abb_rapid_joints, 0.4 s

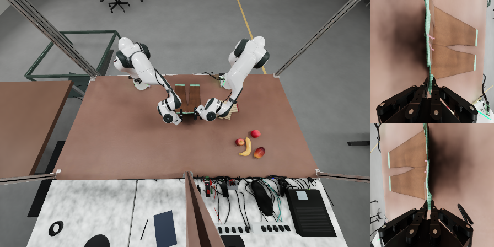R joints 43 39 -9 -92 26 105 -68, 412 -111 66, -50 6 -86, 87 3 -50, 11. L joints -22 34 -15 -103 -13 113 61, 393 147 66, -51 -8 -86, -86 1 51, 13. Camera 877 -12 1040, -35 1 -94, 1 100 0
T_ROB_R: MoveAbsJ [43.3,39.0,-8.9,-92.3,26.2,105.4,-67.7], vmax, fine, tool0;
T_ROB_R: g_MoveTo 11.3;
T_ROB_L: MoveAbsJ [-21.6,33.8,-15.4,-103.4,-12.6,113.1,60.7], vmax, fine, tool0;
T_ROB_L: g_MoveTo 12.6;

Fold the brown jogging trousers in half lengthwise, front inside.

T_ROB_R: MoveAbsJ [43.4,38.2,-8.9,-93.2,26.1,105.7,-67.4], vmax, fine, tool0;
T_ROB_R: g_MoveTo 0.0;
T_ROB_L: MoveAbsJ [-21.6,33.1,-15.6,-104.2,-12.6,113.3,60.8], vmax, fine, tool0;
T_ROB_L: g_MoveTo 0.3;
